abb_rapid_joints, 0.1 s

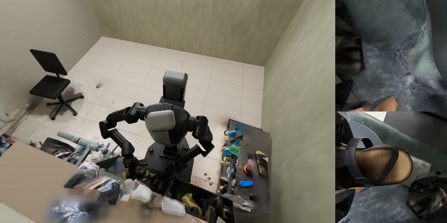R joints -15 -57 56 -131 44 40 74, 296 -193 81, 11 9 -99, 92 37 14, 83. L joints 10 20 -40 -105 9 28 11, 356 -20 11, 68 -43 -59, -57 -82 -6, 92. Camera 607 169 1533, -57 -16 -81, -26 96 0
T_ROB_R: MoveAbsJ [-15.4,-56.8,55.9,-131.0,44.2,40.4,73.7], vmax, fine, tool0;
T_ROB_R: g_MoveTo 82.9;
T_ROB_L: MoveAbsJ [9.8,20.2,-40.3,-104.7,8.7,27.7,11.0], vmax, fine, tool0;
T_ROB_L: g_MoveTo 91.7;

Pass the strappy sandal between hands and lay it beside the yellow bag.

T_ROB_R: g_MoveTo 55.4;
T_ROB_L: MoveAbsJ [10.4,20.9,-40.0,-107.2,9.0,29.5,11.2], vmax, fine, tool0;
T_ROB_L: g_MoveTo 91.8;
